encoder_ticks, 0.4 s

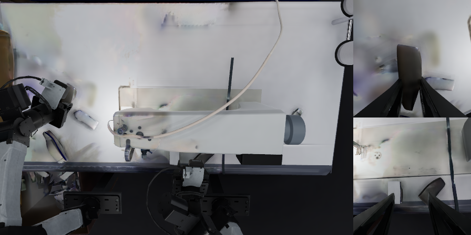R joints 53 54 28 -42 24 50, 176 -115 77, 53 2 -85, -4 -100 -5, 63. L joints 14 109 74 -47 11 38, 368 288 47, 17 -16 -97, -42 -90 8, 32. Camera 480 -88 857, -19 2 -98, 0 -100 -2
2647,2666,2368,1575,2323,2622,63,2209,3290,2887,1508,2178,2482,32

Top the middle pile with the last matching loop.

2376,2377,2282,1490,2231,2314,64,2246,3134,2772,1536,2127,2331,29
